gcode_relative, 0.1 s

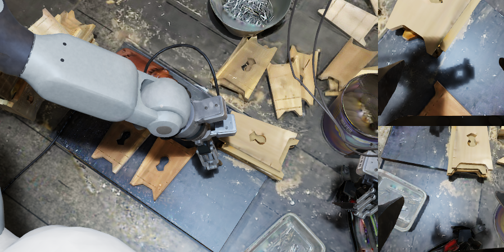R 441 -141 242, -14 52 -84, 97 26 0, 100. L 395 116 132, 24 -29 -93, -74 -67 1, 101. Camera 114 5 1186, 25 17 -95, 57 -82 0

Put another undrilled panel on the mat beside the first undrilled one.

T1 G91 G1 X0.0 Y0.0 Z0.0 A0.0 B0.0 C0.0 S101.4
T2 G91 G1 X7.3 Y-7.8 Z1.8 A-0.1 B0.1 C-3.8 S101.4
